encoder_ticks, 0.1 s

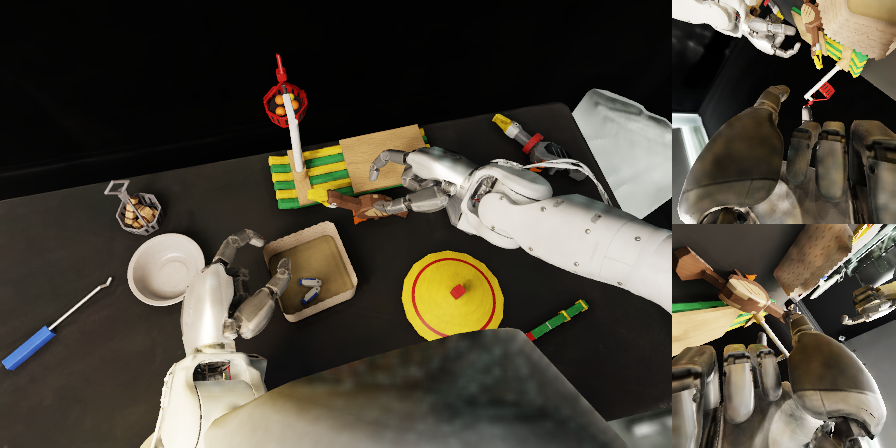R joints 75 -44 -8 70 -67 -14 15, 539 -111 90, 7 75 -66, -100 9 -1, 41, tips -58 -64 202, -54 -115 202, -28 -75 100, -8 -78 94, 10 -86 82. L joints 3 -31 61 122 -116 -22 -32, 424 76 184, 57 -71 -42, 78 63 0, 36, tips -48 74 196, -47 118 196, -26 77 97, -6 80 93, 13 86 84. Camera 180 34 788, 41 -8 -91, -20 -98 0
2902,1550,1961,2850,1290,1890,2213,41,-58,-64,202,-54,-115,202,-28,-75,100,-8,-78,94,10,-86,82,2087,1691,2739,3433,733,1795,1681,36,-48,74,196,-47,118,196,-26,77,97,-6,80,93,13,86,84

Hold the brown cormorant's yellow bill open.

2929,1572,1958,2869,1276,1928,2142,44,-58,-65,202,-54,-114,201,-28,-75,100,-8,-78,94,10,-86,82,2087,1691,2739,3433,733,1795,1681,38,-48,74,196,-47,118,196,-26,77,97,-6,80,93,13,86,84
